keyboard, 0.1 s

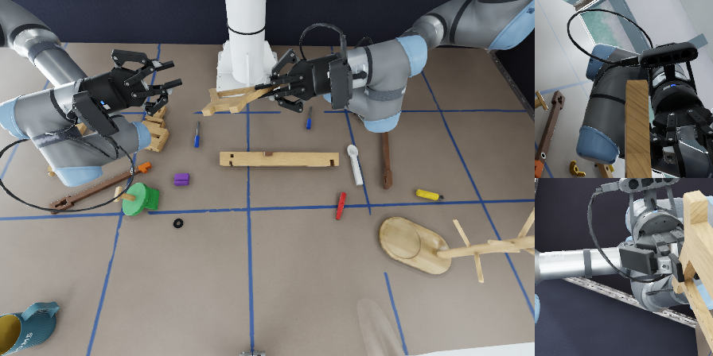R -189 358 407, 92 -8 38, 19 94 -28, 36. L 5 374 384, -96 26 -8, -27 -85 45, 15. Camera 703, 4 91 41, 100 -5 0

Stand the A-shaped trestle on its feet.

R> a3 f3 s4 k2 q1 L> x15
